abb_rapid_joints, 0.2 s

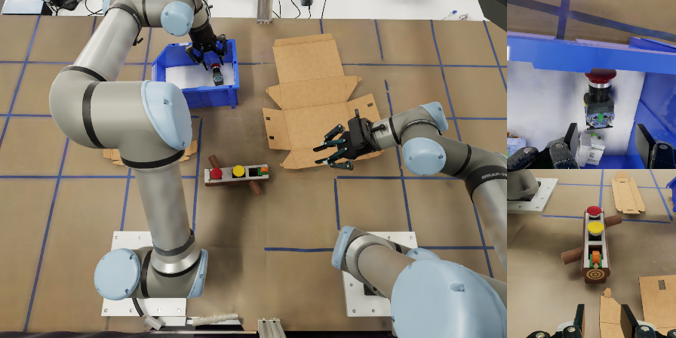R joints 70 -104 136 -96 -46 -126, 328 -151 173, -7 76 -64, 100 9 0, 36. L joints -90 -129 -69 -81 78 -12, 696 183 114, -17 -21 -96, 23 -96 17, 56. Camera 28 52 959, 31 -1 -95, 0 -100 1
T_ROB_R: MoveAbsJ [69.8,-103.9,135.9,-95.7,-45.9,-126.4], vmax, fine, tool0;
T_ROB_R: g_MoveTo 35.8;
T_ROB_L: MoveAbsJ [-90.2,-129.1,-68.9,-81.3,78.5,-11.6], vmax, fine, tool0;
T_ROB_L: g_MoveTo 56.1;

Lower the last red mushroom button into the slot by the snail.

T_ROB_R: g_MoveTo 35.4;
T_ROB_L: MoveAbsJ [-90.4,-131.2,-71.5,-76.9,78.6,-10.9], vmax, fine, tool0;
T_ROB_L: g_MoveTo 56.4;
